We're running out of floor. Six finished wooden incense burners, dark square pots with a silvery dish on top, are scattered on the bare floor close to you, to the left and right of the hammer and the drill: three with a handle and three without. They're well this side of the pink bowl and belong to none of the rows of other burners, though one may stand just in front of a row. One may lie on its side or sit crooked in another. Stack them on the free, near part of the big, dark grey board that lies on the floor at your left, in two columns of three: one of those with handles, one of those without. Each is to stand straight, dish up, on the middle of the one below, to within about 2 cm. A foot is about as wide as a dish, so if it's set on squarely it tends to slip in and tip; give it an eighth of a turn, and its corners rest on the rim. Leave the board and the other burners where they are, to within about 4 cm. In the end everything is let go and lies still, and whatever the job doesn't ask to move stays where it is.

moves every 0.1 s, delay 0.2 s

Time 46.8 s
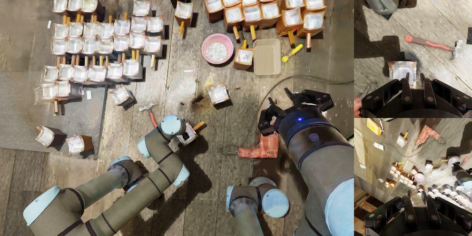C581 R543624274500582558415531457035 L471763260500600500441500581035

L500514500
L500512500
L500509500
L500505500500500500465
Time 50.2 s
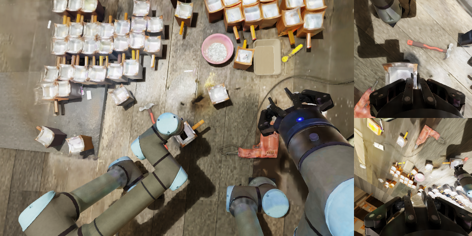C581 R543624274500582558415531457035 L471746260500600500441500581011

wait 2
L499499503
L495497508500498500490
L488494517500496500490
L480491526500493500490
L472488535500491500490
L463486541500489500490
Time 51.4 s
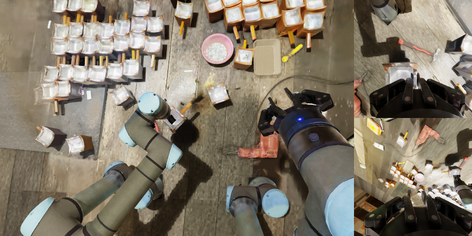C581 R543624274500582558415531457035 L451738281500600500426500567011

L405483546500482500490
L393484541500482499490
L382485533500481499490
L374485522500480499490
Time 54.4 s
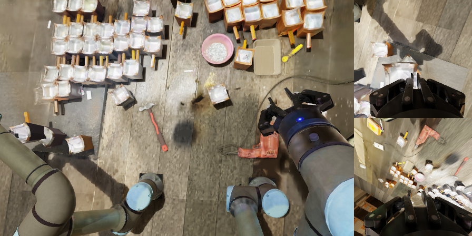C581 R543624274500582558415531457035 L272725249503600501403503475011

L504510491
L502511493
L502512496
L501511498
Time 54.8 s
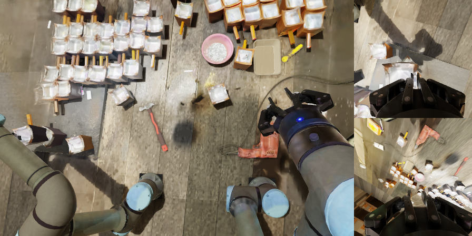C581 R543624274500582558415531457035 L273728246503600501403503475011

L501508499
L501505500
L501504500
L501503500
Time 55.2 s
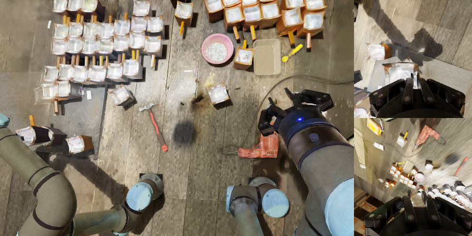C581 R543624274500582558415531457035 L273732246503600501403503475011

L501502500
L501502500500500500525
L501502500500500500525
L501500500500500500525
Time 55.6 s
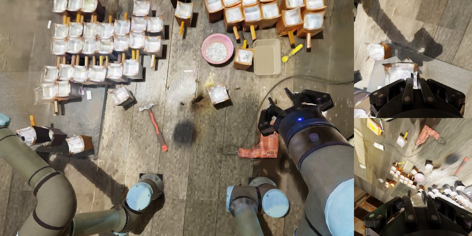C581 R543624274500582558415531457035 L273733246503600501403503475011

L501500499500500499512
hold
hold
hold
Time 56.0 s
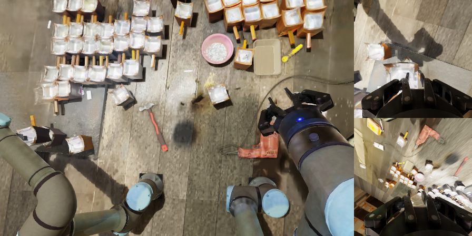C581 R543624274500582558415531457035 L273733245503600501403503475035

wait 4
L500495500
L500489500
L500484501
L500484500
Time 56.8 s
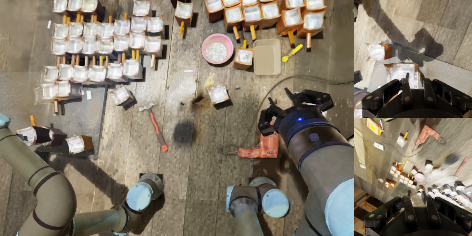C581 R543624274500582558415531457035 L273731245504600501403504475035

L500484501500500501500
L500484502
L499483505500500502500
L498483506
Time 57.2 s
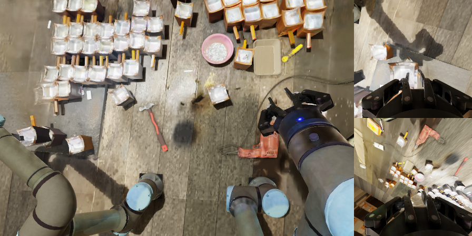C581 R543624274500582558415531457035 L273726246503600500403503475035

L497485508500500502500
L497486509
L497489510
L497489510499500501500
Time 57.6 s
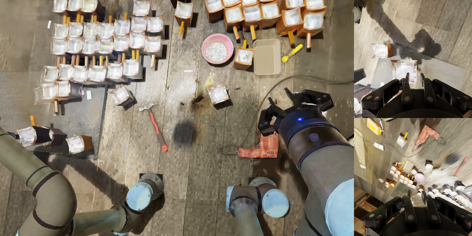C581 R543624274500582558415531457035 L272721248501600501403501475035

L498493507
L500496504
hold
hold
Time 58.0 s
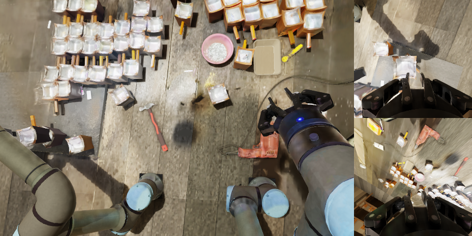C581 R543624274500582558415531457035 L271718251500600500403500475035

L505501507500502500500
L519506525500507500500
L541513549500514500500
L565518571501522501500
L588524584501528501500
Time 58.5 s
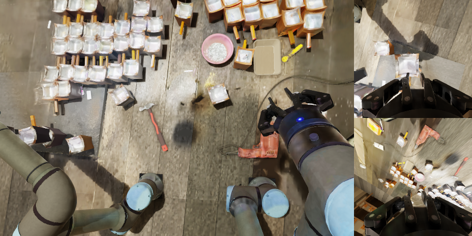C581 R543624274500582558415531457035 L278721259501600500402501483035

L609530588500533500500
L626534582500536500500
L585522549500524500500
L591523539501525500500
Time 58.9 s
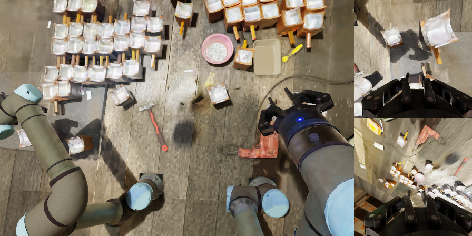C581 R543624274500582558415531457035 L315731289501600499402501521035

L604528534500528500500
L594526529500525500500
L588524517500524500500
L591526509501525500500
